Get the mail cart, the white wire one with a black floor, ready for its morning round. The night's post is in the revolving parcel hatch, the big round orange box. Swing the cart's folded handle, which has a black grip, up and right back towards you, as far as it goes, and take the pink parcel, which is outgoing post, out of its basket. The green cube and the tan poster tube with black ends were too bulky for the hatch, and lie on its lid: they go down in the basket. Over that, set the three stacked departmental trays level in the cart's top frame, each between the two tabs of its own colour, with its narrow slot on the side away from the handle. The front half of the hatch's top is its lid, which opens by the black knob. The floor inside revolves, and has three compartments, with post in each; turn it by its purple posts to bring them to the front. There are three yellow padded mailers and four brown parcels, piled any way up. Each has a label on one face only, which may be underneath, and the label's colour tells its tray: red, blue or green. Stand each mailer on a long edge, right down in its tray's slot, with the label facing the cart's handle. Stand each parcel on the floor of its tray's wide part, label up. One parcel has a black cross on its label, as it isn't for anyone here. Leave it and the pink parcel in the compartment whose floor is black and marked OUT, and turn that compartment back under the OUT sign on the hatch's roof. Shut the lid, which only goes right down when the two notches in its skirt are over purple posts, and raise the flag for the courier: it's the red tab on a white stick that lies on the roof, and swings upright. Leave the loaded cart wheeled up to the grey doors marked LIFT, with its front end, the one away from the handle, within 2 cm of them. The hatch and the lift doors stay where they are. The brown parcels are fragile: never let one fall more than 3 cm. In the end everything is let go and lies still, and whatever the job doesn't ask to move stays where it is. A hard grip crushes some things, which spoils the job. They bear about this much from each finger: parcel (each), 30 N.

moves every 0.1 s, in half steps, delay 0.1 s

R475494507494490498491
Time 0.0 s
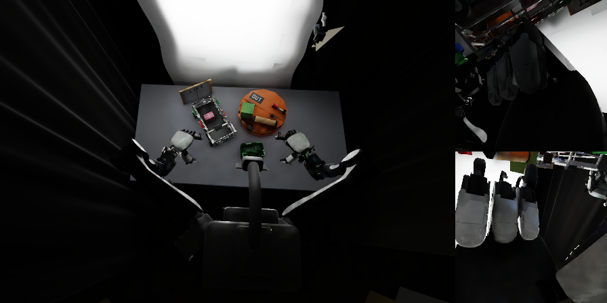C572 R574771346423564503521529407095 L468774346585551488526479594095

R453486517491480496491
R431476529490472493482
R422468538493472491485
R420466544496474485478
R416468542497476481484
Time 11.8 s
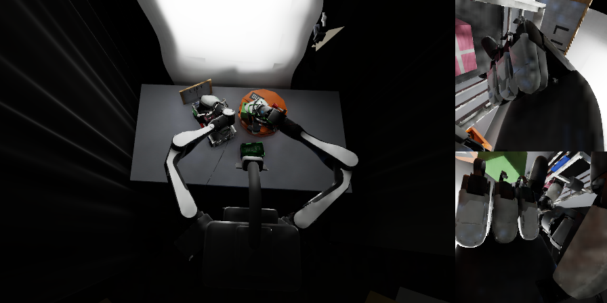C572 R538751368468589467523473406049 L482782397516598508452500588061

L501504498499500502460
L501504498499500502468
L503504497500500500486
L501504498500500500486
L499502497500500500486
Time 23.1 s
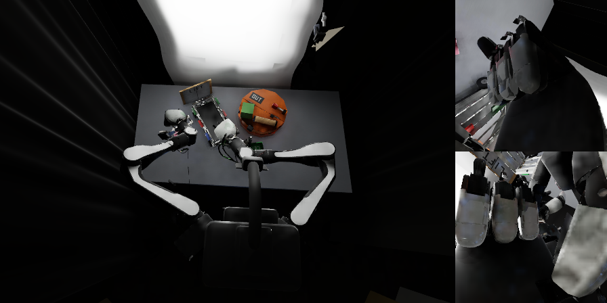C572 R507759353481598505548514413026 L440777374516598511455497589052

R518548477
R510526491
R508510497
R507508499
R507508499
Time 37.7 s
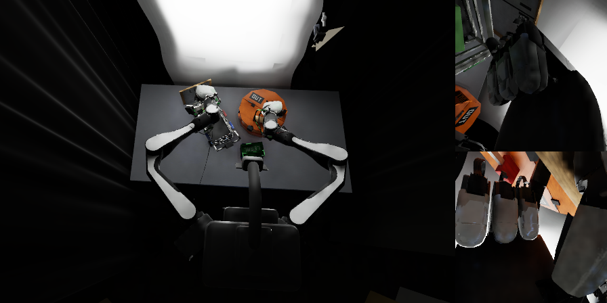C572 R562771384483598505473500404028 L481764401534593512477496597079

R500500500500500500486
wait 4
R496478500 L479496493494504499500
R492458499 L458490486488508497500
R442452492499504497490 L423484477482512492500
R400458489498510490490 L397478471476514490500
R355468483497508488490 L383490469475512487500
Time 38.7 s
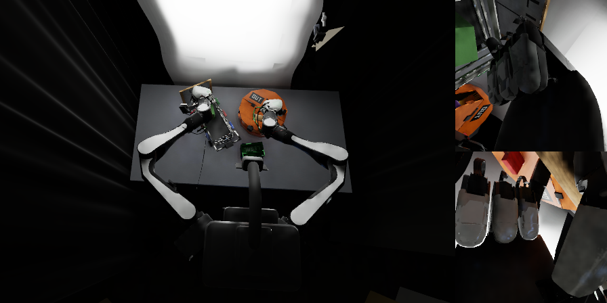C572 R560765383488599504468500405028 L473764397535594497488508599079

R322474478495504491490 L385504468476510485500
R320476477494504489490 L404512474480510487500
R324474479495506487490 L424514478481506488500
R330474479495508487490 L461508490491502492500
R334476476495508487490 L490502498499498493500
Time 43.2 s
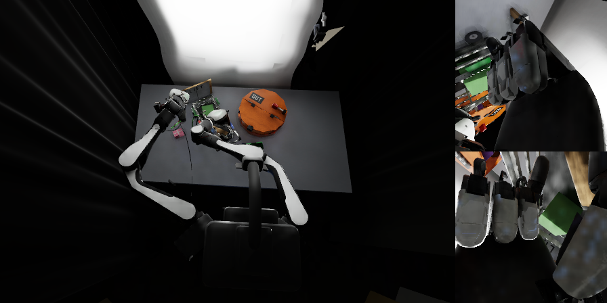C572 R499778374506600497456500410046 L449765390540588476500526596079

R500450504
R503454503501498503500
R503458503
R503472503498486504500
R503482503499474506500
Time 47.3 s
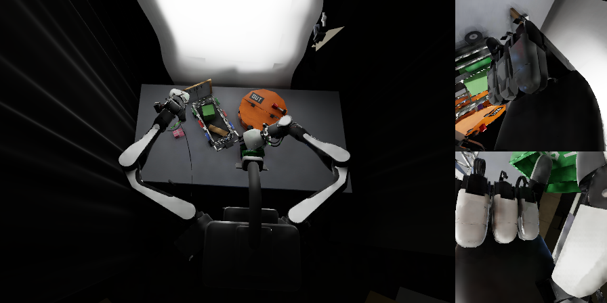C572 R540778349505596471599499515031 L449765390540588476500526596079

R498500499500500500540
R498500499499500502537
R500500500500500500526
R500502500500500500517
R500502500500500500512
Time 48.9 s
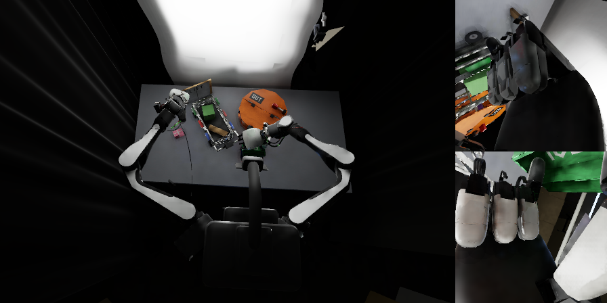C572 R539773348503596473600499508062 L449765390540588476500526596079

R470420439512538512512
R443428436509546515512
R415434435505550518512
R383460447499542517512
R360482457494530515512
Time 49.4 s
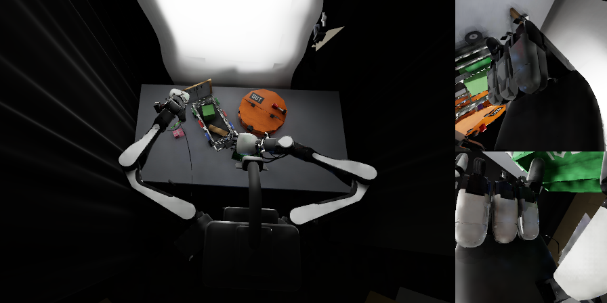C572 R525757336484597482595510471062 L449765390540588476500526596079

R343502465490526513512
R336508471490524513512
R330510475494522513512
R332514471489524510512
R344528472487534505512
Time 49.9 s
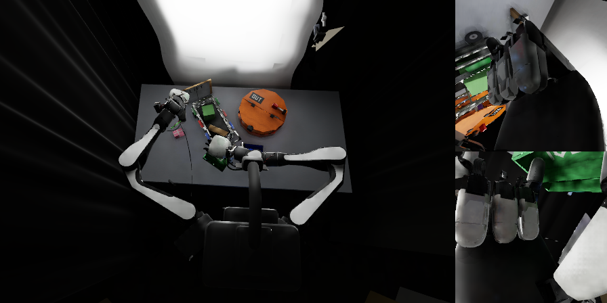C572 R492758332470594481582515446062 L449765390540588476500526596079

R354538474488540502512
R385558479489552495512
R408578480487560490512
R435590483491564485512
R449592487495562481512
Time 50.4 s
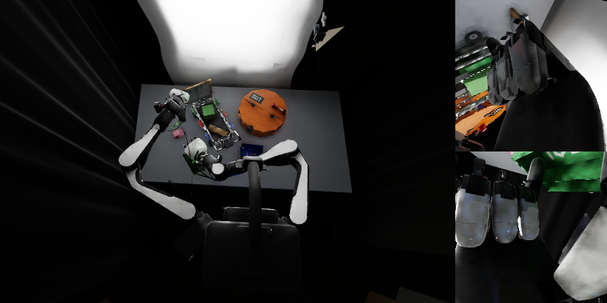C572 R468771331465593488550507413062 L449765390540588476500526596079

R465576485497542486512
R474560484499524493512
R485530489501510498512
R493510497501504498512
R497496503502500501512
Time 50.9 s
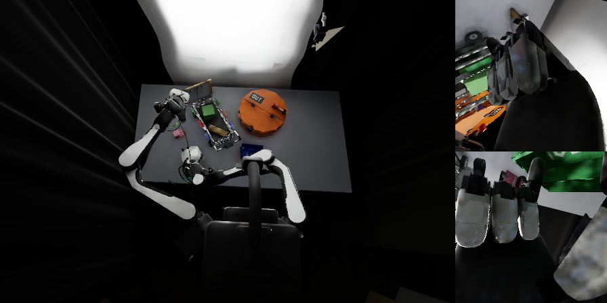C572 R463787329471596494525501403062 L449765390540588476500526596079

R498494506502500501512
R498496504502500501512
R497496501500500500512
R497496501500500500512
R497496501500500500512
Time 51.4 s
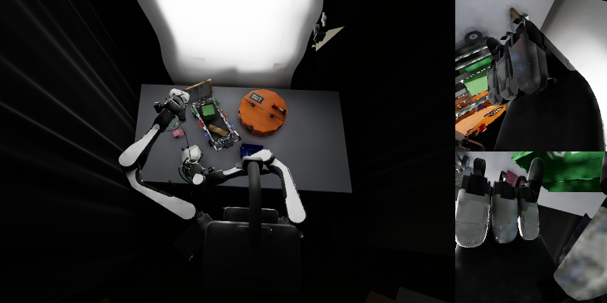C572 R463786329471596494525502403062 L449765390540588476500526596079

R499498502500500500512
R500500500500500500512
R500500500500500500512
R500500500500500500512
R502512501497500501512
R501522503496502505512
R505526504497502503512
R506528501498500499512
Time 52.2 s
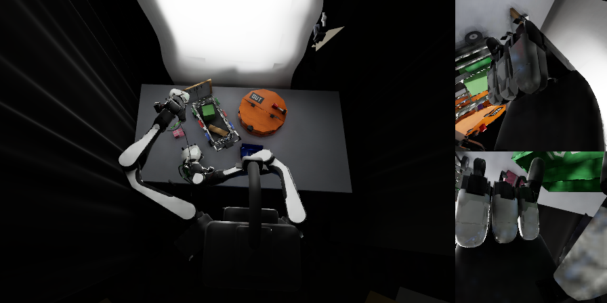C572 R462787330469595494524501403062 L449765390540588476500526596079

R504518502500500500512
R504508502500500500512
R502504501500500500512
R502502501500500500512
R502502501500500500466
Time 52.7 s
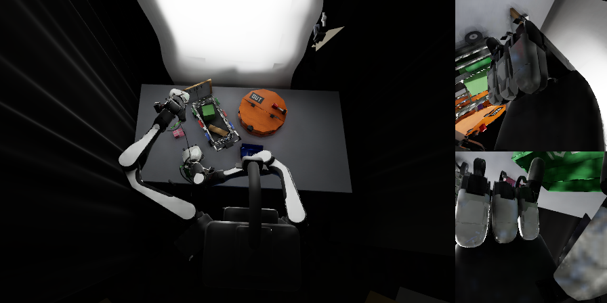C572 R463790330469595493524501403062 L449765390540588476500526596079

R502502501500500500466
R502502501500500500476
R501502498500500500490
hold
R500500500
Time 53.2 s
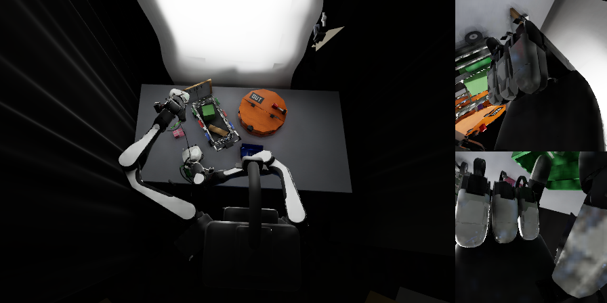C572 R463790330469595494525501403034 L449765390540588476500526596079

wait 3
R500482500
R500464500
R504440502
R507424503501498498500
R553416503494486489500 L506502476500498500494
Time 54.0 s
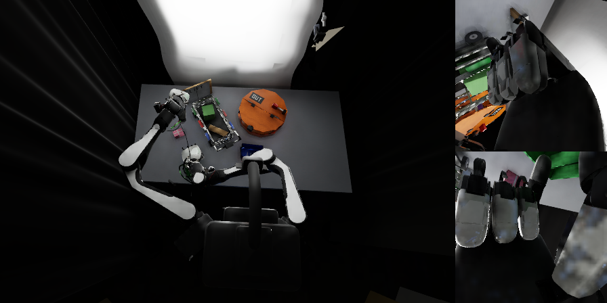C572 R463784329470595492525500403034 L449765390540588476500526596079

R593414501487476479500 L510504452502496501494
R623416507484472476500 L514508417506498502479
R633416516486474477500 L510510396507496505481
R638430514484472476500 L509510378506496507469
R644442510482470475500 L512508372508496508477
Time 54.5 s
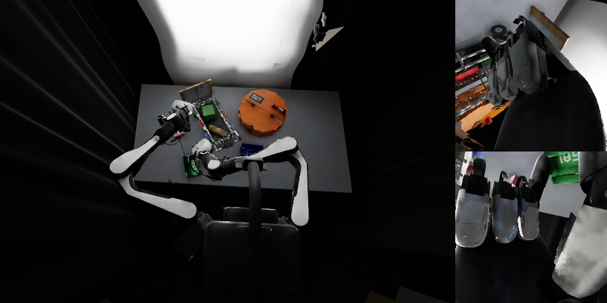C572 R487766328495597476545481413034 L455767374545587481495523597058

R647468509481472474500 L514508367509496508476
R651488509481474472500 L516508363509498508485
R643508507483476473500 L518508362508498508492
R634520501482478475500 L520508363508496508500
R613524501483480479500 L520508369508496508500
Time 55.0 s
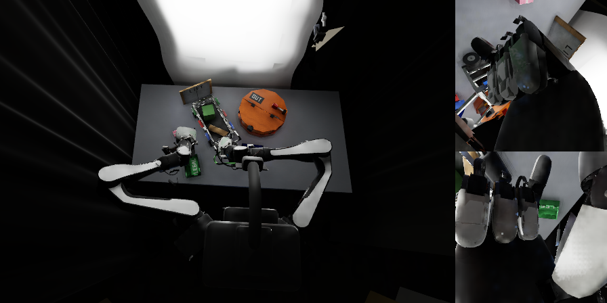C572 R520762328530589466560455434034 L461770341545589490488517598030

R597522498486486483500 L522508374508498506500
R556512500493494491500 L518508399508498506500
R524504500 L518512418505500504500
R504500500 L515524456
L506536487
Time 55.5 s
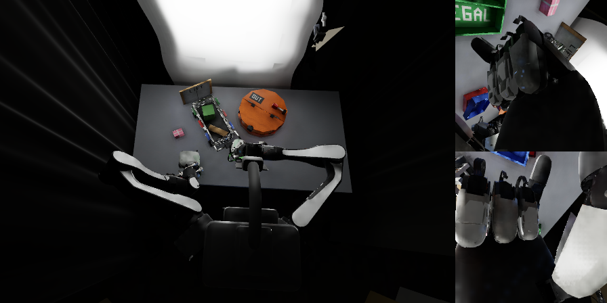C572 R536765329542583462560444443034 L465773316543590496483512598030

L503526503
L501510503
hold
hold
hold
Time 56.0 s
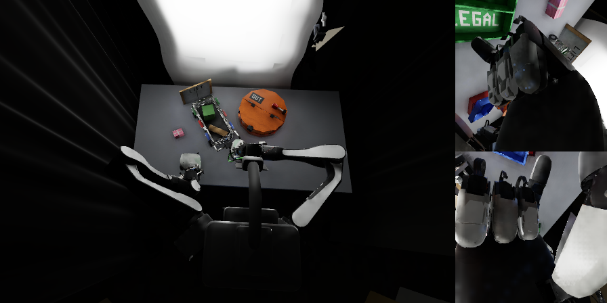C572 R536765328542583462560444443034 L466777316542591496484512598030

L494508524506498502500
L490518544512496503500
L488526558514494504500
L488528562514494504500
L494540550511496500500
L496552535508498501500
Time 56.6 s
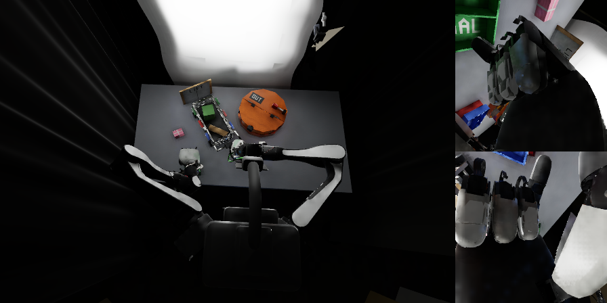C572 R536765328542583462560444443034 L463782326540591506480502598030

L500552515
L504548502
L504526500
L505510498
L502502501501500498540
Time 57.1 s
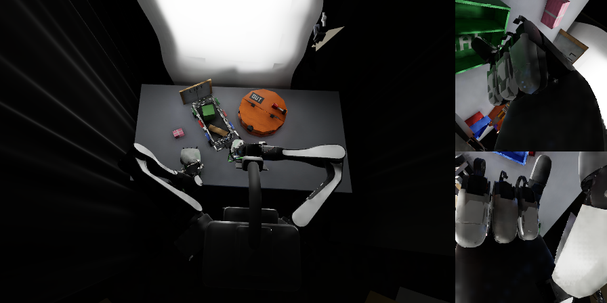C572 R536765328542583462560444443034 L463791329539592508479500598030

L499500502501498498540
L497500501500500500538
L497500501499500502526
L500500500500500500517
L501502498500500500516
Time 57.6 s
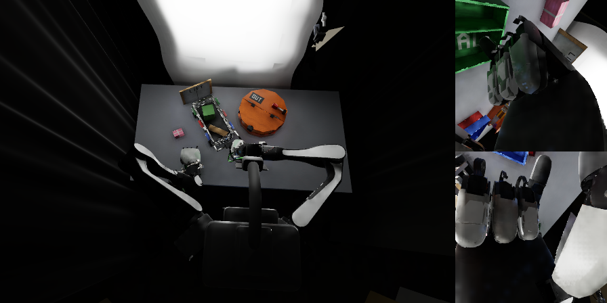C572 R536765328542583462560444443034 L463791330540591509479499598058

L500500500500500500516
L500500500500500500516
L500500500500500500516
L500500500500500500516
L500500500500500500516
R487484520499506506500 L499480502500500500516
R474468541498512514500 L500460504500502500516
R455442579502522525500 L509432541499518497516
R442424604504528532500 L517414577499536493516
R434414617504530537500 L519400608505546489516
R432410623503532538500 L511398620510548491516
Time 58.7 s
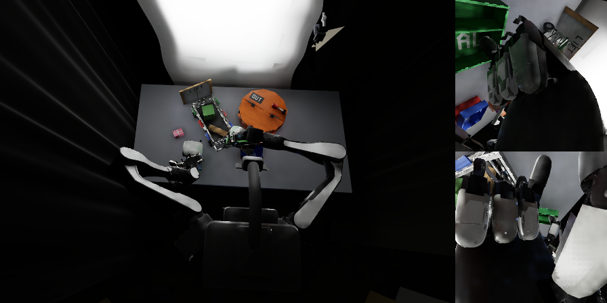C572 R527754341522587456561453436034 L467780337544590498497504600058

R432412617502532536500 L511404627512552492516
R435416611503530534500 L515412626512556492516
R444430594501524529500 L518432625509558493516
R451442577500520524500 L520448624508560497516
R470466544501512513500 L522472616505560504516
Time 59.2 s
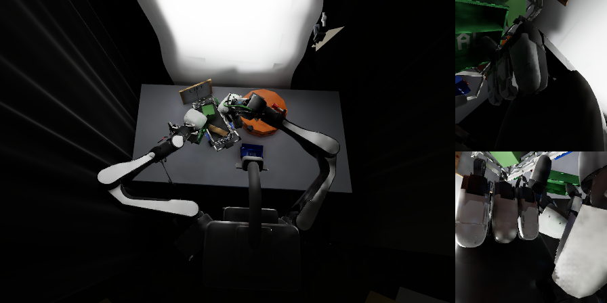C572 R512736366486589456556470422034 L471759367545588484543494590058

R488486517500506504500 L528488606504556502516
R497498503 L544496589495544491516
L545500587496542498516
L537502581498538504516
L532504577499534506516
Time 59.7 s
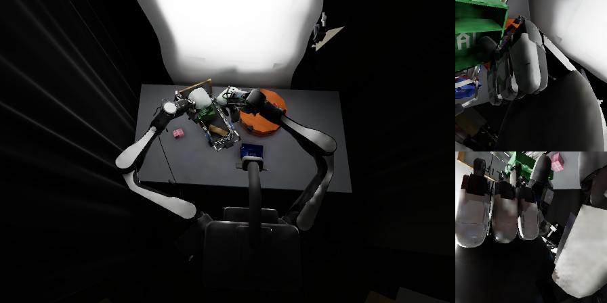C572 R510732369481588457554473420034 L475757391532590470576495565058

L531508565499530506516
L529512558498528506516
L525526537497520503516
L522538520499512502516
L515526505498506499516
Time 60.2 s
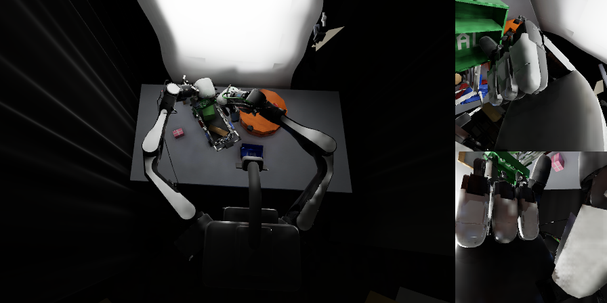C572 R510732370481588457554473420034 L479760406521592465588499548058

L510514498498502499516
L507500499499500497516
L502496501500500500516
L499498502500500500516
L501498503500500500516
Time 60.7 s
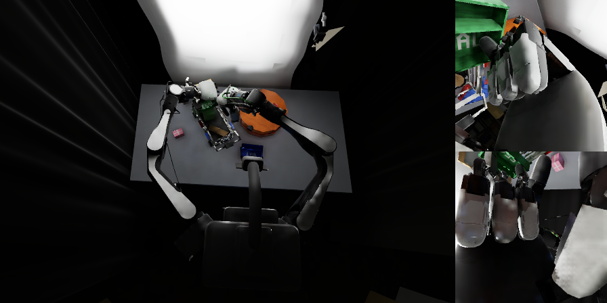C572 R510732370481588457554473420034 L480763405519591463589500546058

L500498500500500500516
L503498499500500500516
L502498501500500500516
L500500500500500500516
L500500500500500500516
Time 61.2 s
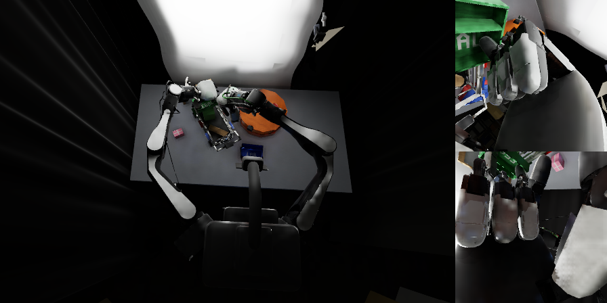C572 R510732370481588457554473420034 L480763405519591463589500546058

L500500500500500500516
L499506497501498498516
L501512494503496499516
L501508494501498498516
L495506496499500502516
L496502500500500500516
L497502501500498500516
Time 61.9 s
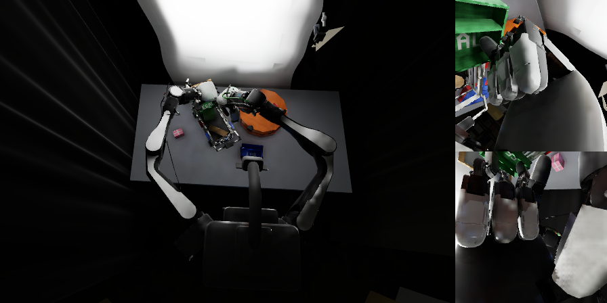C572 R510732370481588457554473420034 L481764405520591464588499547058

L498502499500498500516
L498502499500500500516
L496500500500500500516
L500500500500500500516
L500500500500500500516
L500506500500500500516
L499512497500500500516
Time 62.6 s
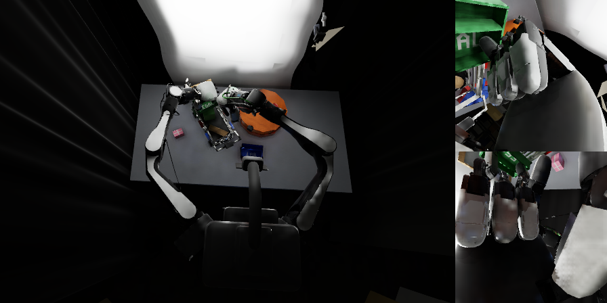C572 R510732370481588457554473420034 L481764405521591465588498547058

L501516498500500500516
L500518500500500500516
L502514501500500500516
L502512501500498500516
L502506501500500500516
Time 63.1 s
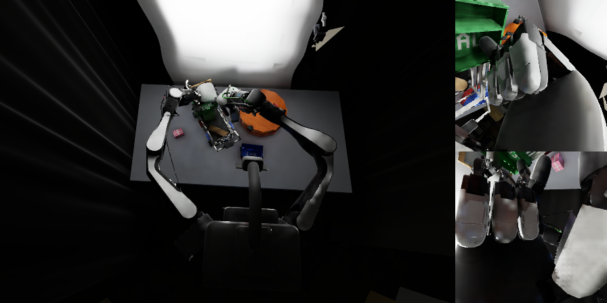C572 R510732370481588457554473420034 L480767405521591465588498547058

L502502501500500500516
L502500501500500500516
L502500501500500500516
L502500501500500500470
L503500499500500500470
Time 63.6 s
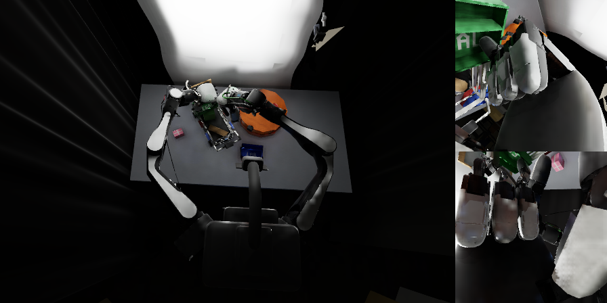C572 R510732370481588457554473420034 L480768405521591465588498547057

L503502499500500500477
L500500500500500500491
hold
hold
hold
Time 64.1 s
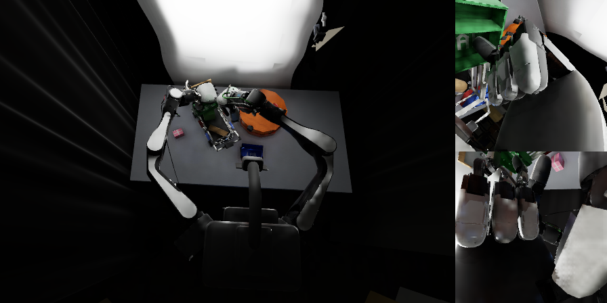C572 R510732370481588457554473420034 L480768405521591465588498548034

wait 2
R517514492515494505500 L499482502
R535530485529490508500 L499464502
R564552469538486512500 L499442502
R584566462544486515500 L497428501
R606578452542478509500 L493454501
R620586445540470504500 L492482503
